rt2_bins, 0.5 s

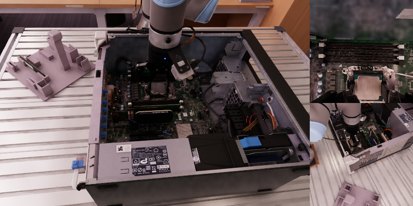R 319 -33 16, 0 0 -100, 1 100 0, 51. Camera 738 -127 483, -60 13 -79, 12 99 7

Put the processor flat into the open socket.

0 128 128 127 128 128 128 209
